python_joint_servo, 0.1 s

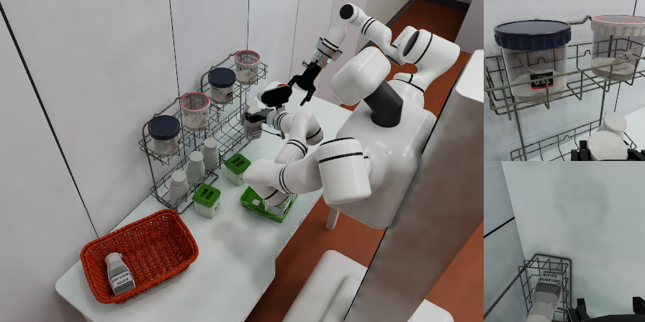R joints 23 79 -78 -61 81 91 74, 378 -322 179, 25 50 -83, -96 1 -28, 61. L joints -51 -129 140 85 18 -66 -68, 428 -132 208, 78 -39 -48, -46 -89 -3, 41. Camera -144 757 1102, 39 -56 -73, -82 -58 1
right.servo_j([0.394, 1.382, -1.354, -1.071, 1.411, 1.580, 1.293])
right.gripper.move(0.061)
left.servo_j([-0.895, -2.245, 2.442, 1.483, 0.308, -1.159, -1.189])
left.gripper.move(0.041)

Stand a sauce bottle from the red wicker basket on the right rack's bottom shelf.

right.gripper.move(0.062)
left.servo_j([-0.958, -2.222, 2.369, 1.358, 0.257, -1.041, -1.179])
left.gripper.move(0.031)
